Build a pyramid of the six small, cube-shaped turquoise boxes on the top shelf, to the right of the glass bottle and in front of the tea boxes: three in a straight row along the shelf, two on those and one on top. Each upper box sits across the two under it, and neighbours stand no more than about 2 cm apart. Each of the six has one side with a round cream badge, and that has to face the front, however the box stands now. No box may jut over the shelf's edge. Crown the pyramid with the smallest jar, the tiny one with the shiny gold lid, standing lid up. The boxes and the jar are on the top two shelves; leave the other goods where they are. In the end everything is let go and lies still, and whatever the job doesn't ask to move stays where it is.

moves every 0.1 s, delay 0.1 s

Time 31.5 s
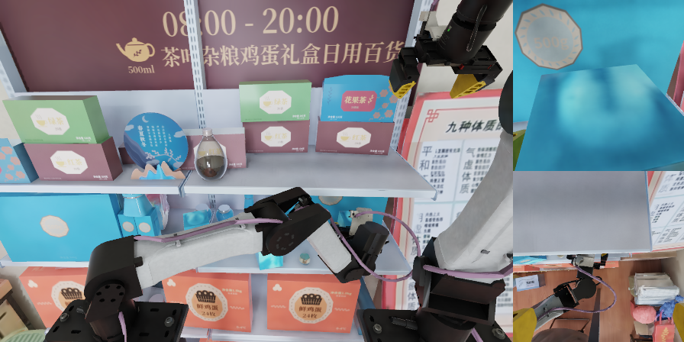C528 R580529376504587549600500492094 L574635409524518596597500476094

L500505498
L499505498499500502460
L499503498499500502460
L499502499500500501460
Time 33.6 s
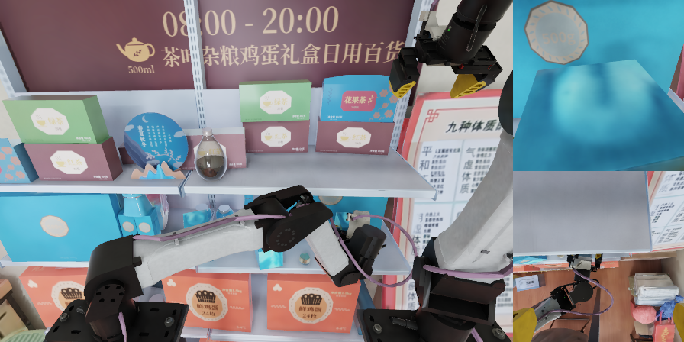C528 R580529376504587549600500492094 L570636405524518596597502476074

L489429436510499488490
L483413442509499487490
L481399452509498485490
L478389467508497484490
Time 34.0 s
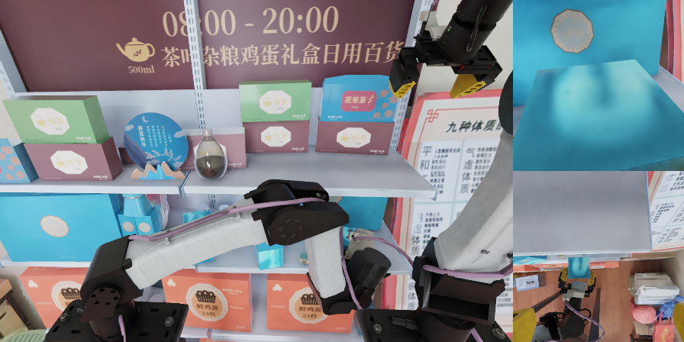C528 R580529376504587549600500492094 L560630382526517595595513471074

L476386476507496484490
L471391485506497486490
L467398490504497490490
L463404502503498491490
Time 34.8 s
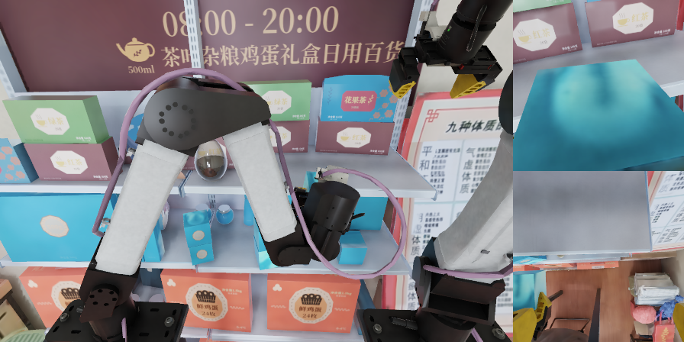C528 R580529376504587549600500492094 L534580378524511596596511474074

L460463559494504497490
L468474564494505496490
L474479566494506494490
L482484561495507493490
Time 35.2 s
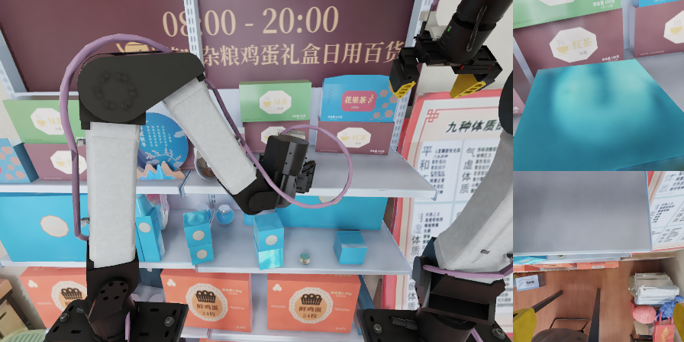C528 R580529376504587549600500492094 L516574399519519596597512479074

L490482557498508490490
L501482543502508489490
L506488531504507489490
L511491516504506491490
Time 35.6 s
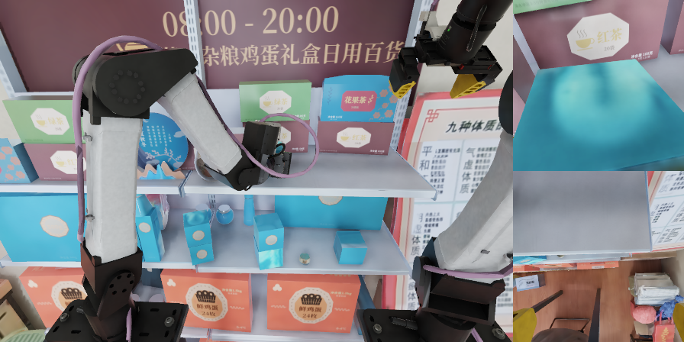C528 R580529376504587549600500492094 L507577416519527594597509478074

L513485509506504491490
L513483506505504492490
L511482506505503493490
L510482505504503494490
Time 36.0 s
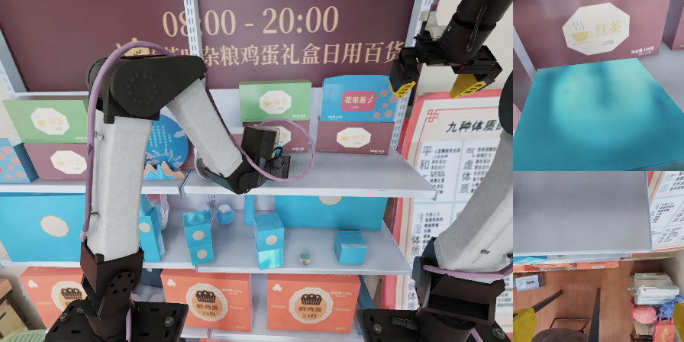C528 R580529376504587549600500492094 L508579418521527594597507476073

L510482505504503494490
L510482505504503494490
L510482505504503494490
L508482505504502494490
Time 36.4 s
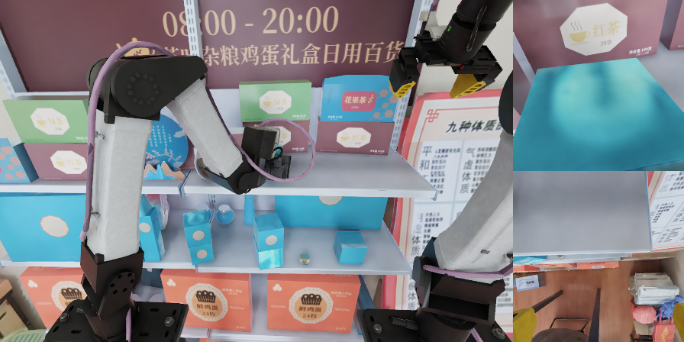C528 R580529376504587549600500492094 L509579418523527594596506475073

L506483505504500495490
L502486504504499496490
L500489503503499497490
L499492501502499497490
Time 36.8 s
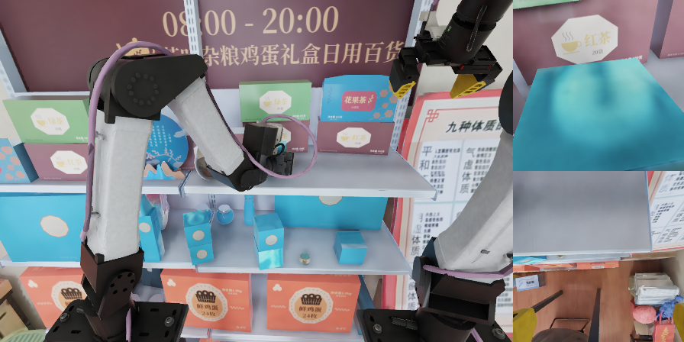C528 R580529376504587549600500492094 L511577419526525593596504472073

L499494501502499498490
L499494501
L499495501
L498497500
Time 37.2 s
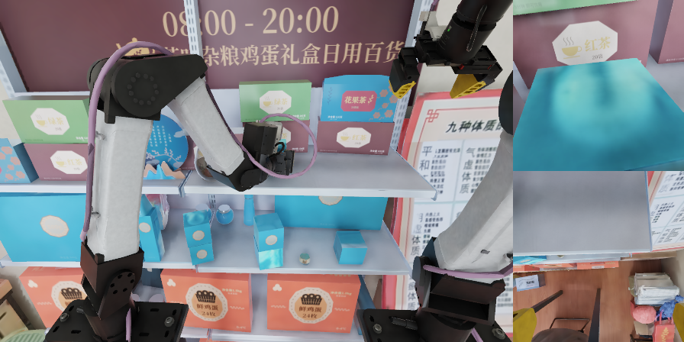C528 R580529376504587549600500492094 L511576419526523594596503472073

L498498500
L498498500
L498498500
hold
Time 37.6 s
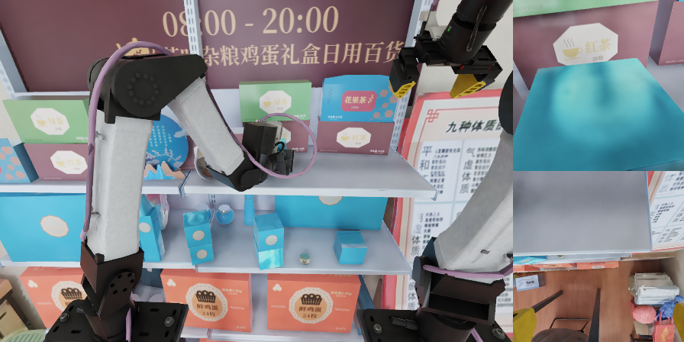C528 R580529376504587549600500492094 L511575419526522594596503473073

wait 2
R501503504503499499500 L500502500500500499490
R502505508506499498500 L500506501501500497490
R503521510507498497500 L500511500500500498490
R503531511509497497500 L499518499
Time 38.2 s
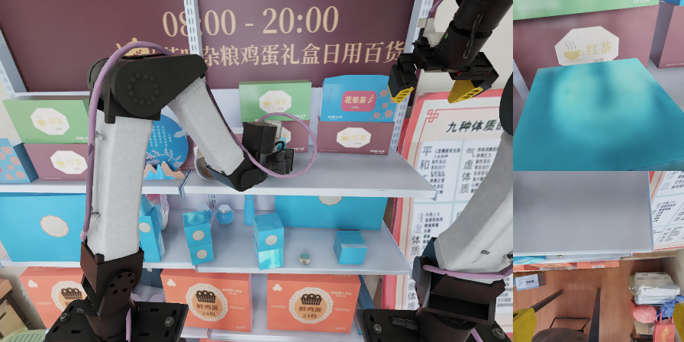C528 R580532377504587549600500492094 L511574419526520594596501473073

R502549508508497497500 L499522498497500502490
R502559508507497497500 L498524498496500503490
R502565508507497497500 L498521497496500503490
R502566509507497497500 L498519497496500503490
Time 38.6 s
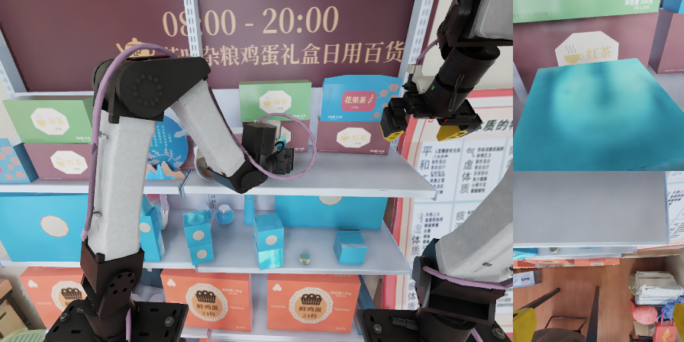C528 R580554375503588546600500494094 L511574420526519595596499474073

R502565510508497497500 L498519497496500504490
R502564512509497497500 L498520497496500504490
R501565513510496497500 L498518497497500504490
R500567515510496497500 L499514498497500503490
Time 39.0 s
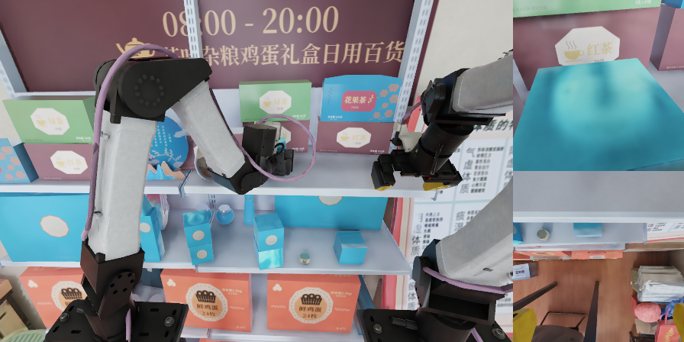C528 R579582372502590543600500496094 L511577419526520595597500474073

R498569515509496497500 L500506499499500501522
R497569516509497497500 L501500500500501500522
R497563518510497497500 L503492490501500500519
R498557521511498496500 L505487479500500499500
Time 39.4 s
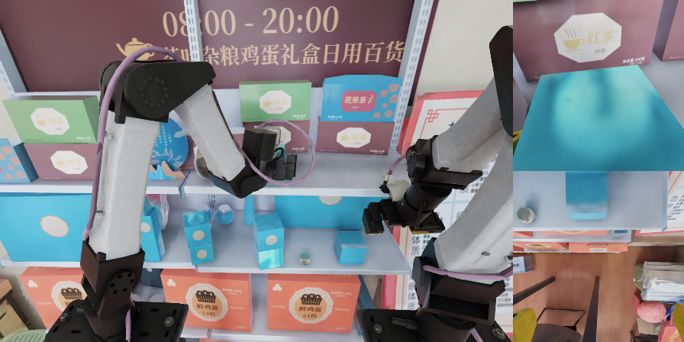C528 R576611368500592539600501498094 L510579419525522594597501474093

R499551527512500496500 L501484464499500500500
R498547531513501496500 L499480452498501500500
R499542544516502497500 L485486446493500504500
R499539553519503497500 L472498445487499508500
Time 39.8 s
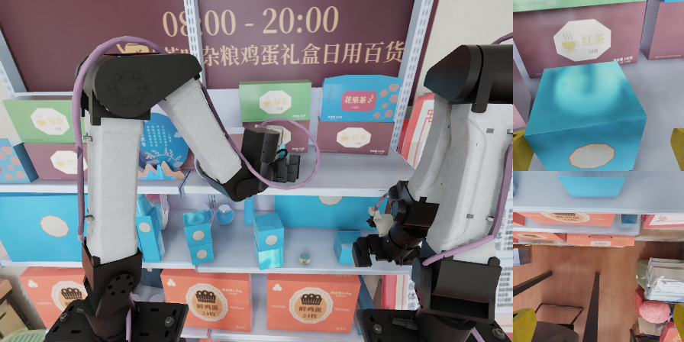C528 R573634367499593536600500501094 L511574408527521594596501473093

R500525564523504498500 L453514452479499513500
R499513569527505498500 L439529459471500517500
R499492566529505499500 L434535465465501519500
R498480559528505500500 L433538466461503519500
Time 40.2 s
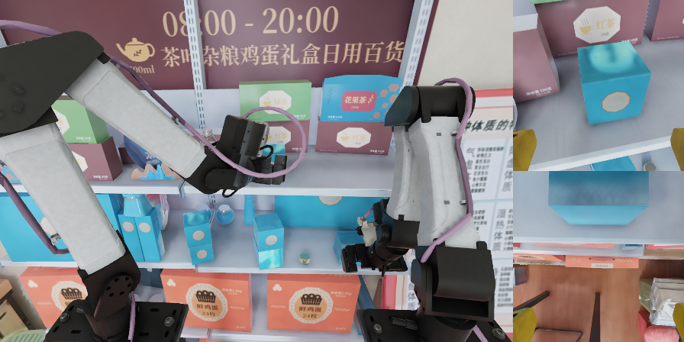C528 R572646380501587549600499500094 L498571396524535590596503473093

R500484548522504501500 L436538460457505518500
R501495539517503501500 L439533455455507517500
R501506526509502501500 L444522454456507513500
R501510515504501501500 L448514453456508510500
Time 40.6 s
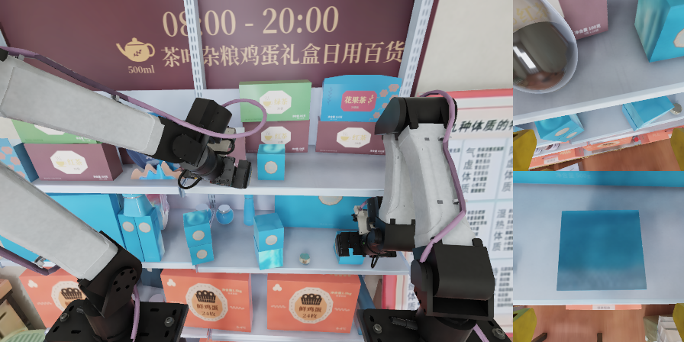C528 R572644394503575566600499497094 L476576390514566574596507475093

R500505509 L459509458462507506500
R500502506 L470504463468507502500
R500501502 L485502473478506499500
L495499483487505498500
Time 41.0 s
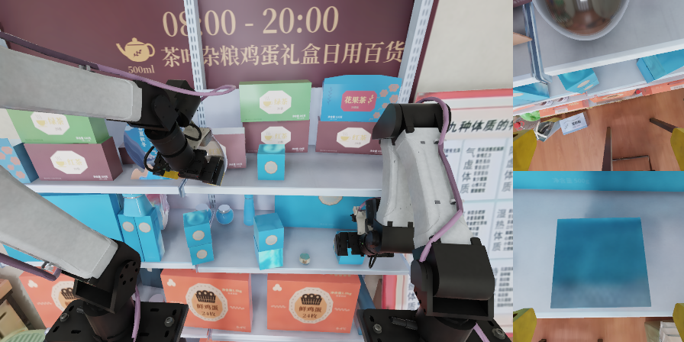C528 R572645397503574567600499497094 L461576385510585552596505474093

L501499487492505498500
L503498490495504498500
L502498492496503499500
L502497493496502499500
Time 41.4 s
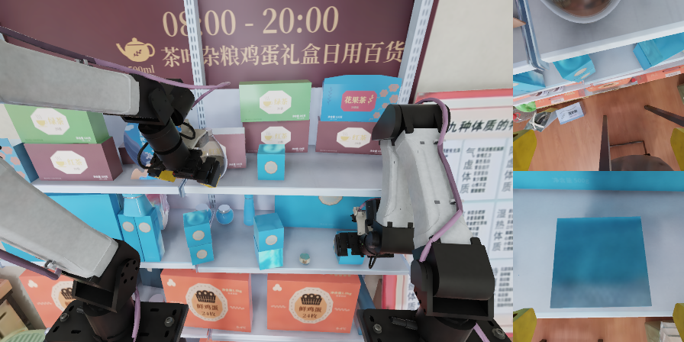C528 R572646397503574567600500497094 L461576383512588546596502472093

R500499502 L501497493496502499500
L501498493496502499500
L501499494497502499500
L500500495
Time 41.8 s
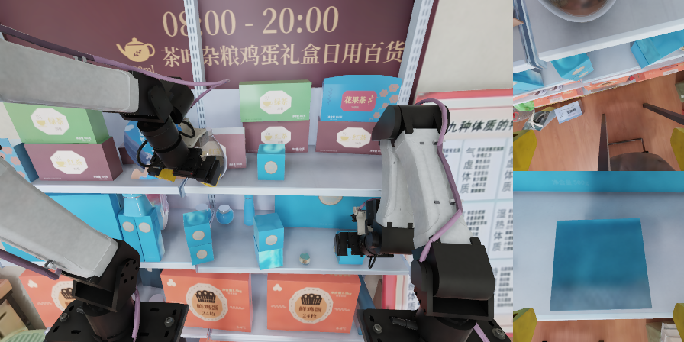C528 R572646397503573568600500496094 L461576382513589545596501470093

L500500497
hold
hold
hold
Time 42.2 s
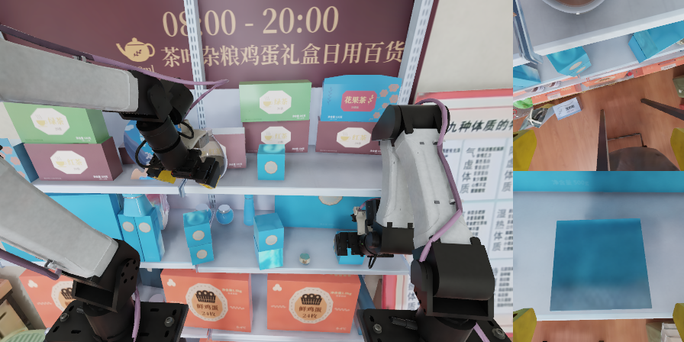C528 R572646397503573568600500496094 L461576381514590542595500469093

L500498501
L500498501
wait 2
R499502506504500500500 L510503510505495500500
R497503511507499500500 L520508518509490499500
R497510513509500500500 L539521525515483497500
R498514513510500499500 L550536527517477496500
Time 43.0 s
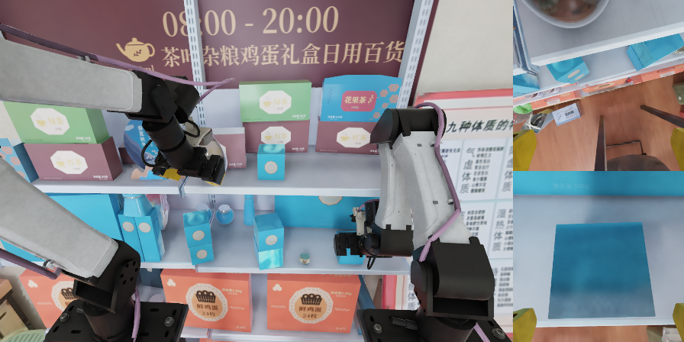C528 R572647399503571570600500496094 L465576383514587547596501471093

R500521516506501499500 L557550521520472495500
R500526519502500500500 L558553518524469493500
R502517523503501500500 L556553515529469492500
R502511521502501500500 L553551513532469491500
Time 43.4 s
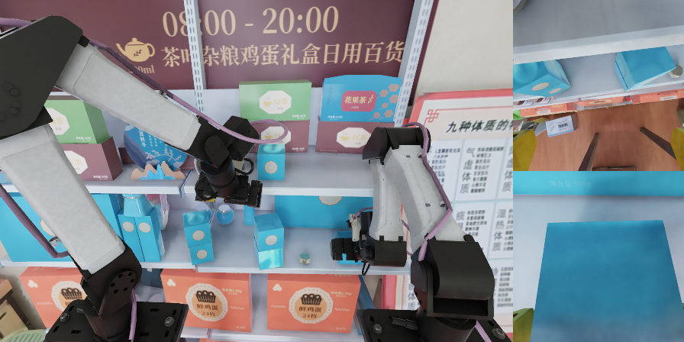C528 R572655404503567574600500497094 L486594385505581559599505485093

R500508508 L547551512535471492500
R500507499 L543551511537474492500
R500507494 L538544516537479492500
R500507493497500500500 L533539517535483493500
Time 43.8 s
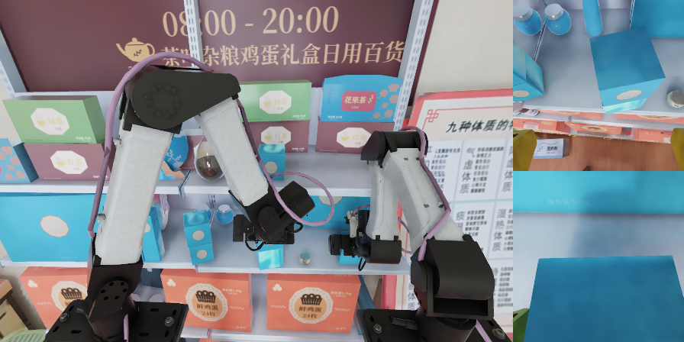C528 R572655410503565576600500496094 L503618385492564576600507505093

R500506493 L516528525527487495500
R500506494 L502522530519490498500
R500505494498500499460 L490512524511493501500
R500504496498500499460 L484509518506495504500
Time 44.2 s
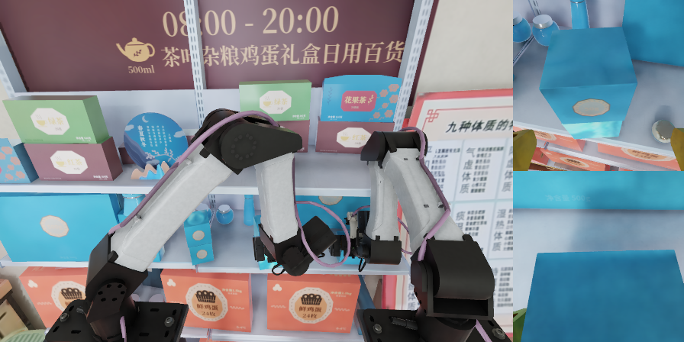C528 R572656409503565576600500496085 L512630391488547587599499515093

R500503497499500499460 L486506507503497505500
R500502497499500500460 L489506499502498506500
R500502497499500500460 L489507496502499506500
R500502498499500500460 L488508496501498506500
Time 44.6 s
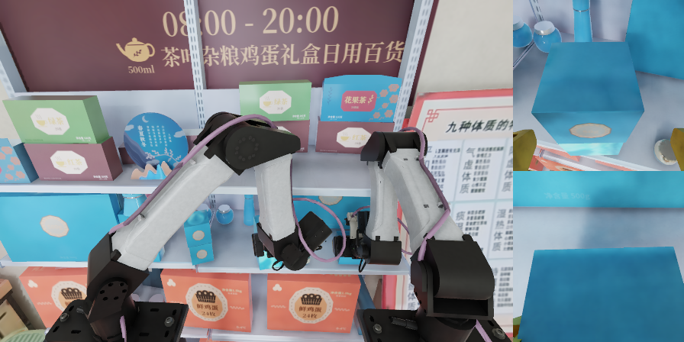C528 R572656409503566575600500496069 L511630396486545588599497517093

R500502499 L487509495501498506500
R500502498 L486509495501498506500
R500502498 L488508495501498506500
R500502498 L491504496501499504500
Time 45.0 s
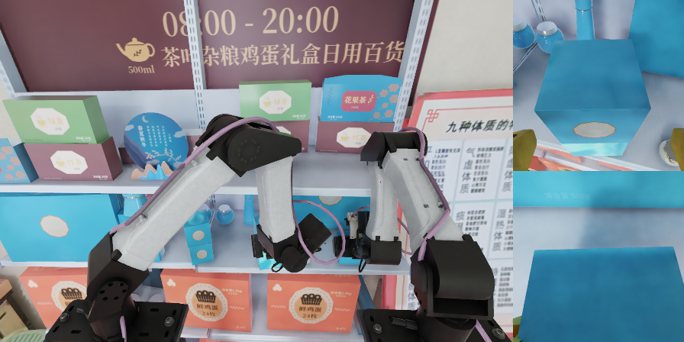C528 R572656409503566576600500496069 L510631396485544588598499518093

R500502499 L494501497
R500502499 L496500498
R500502499
R500502498
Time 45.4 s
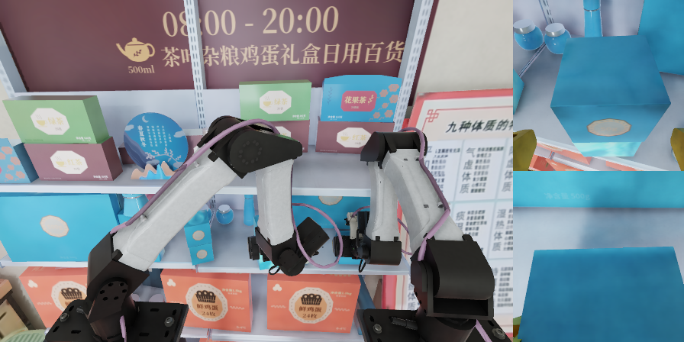C528 R572656409503565576600500496069 L507632395482543589598502519093

R500502498
R500502498
R500502498
R500502498
R500502498
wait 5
R502490497500498499490
R504479494502496499490
R504472476500490500490
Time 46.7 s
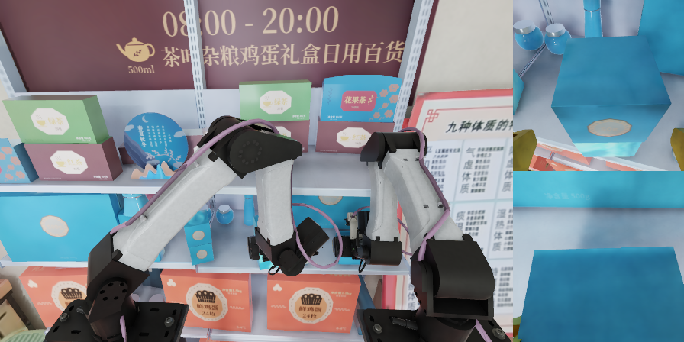C528 R572656408503566575600500496069 L507632395482543589598502519093

R505464465499484500490
R501453452497478504490
R495443447498473508490
R486428452501473513490
